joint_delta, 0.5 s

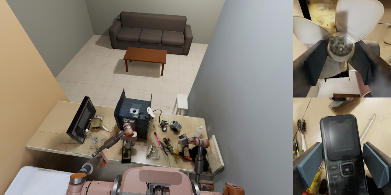R joints 117 -92 -89 -103 2 104 -17, 490 -276 105, 44 8 -89, 30 -95 6, 50. L joints -121 -85 140 -108 -31 121 -63, 428 220 116, 0 0 -100, 3 -100 0, 35. Camera -68 56 1307, 66 3 -75, 7 -100 2

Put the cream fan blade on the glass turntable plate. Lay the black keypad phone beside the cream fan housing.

R521458359491553536489459 L570684368390432484607465
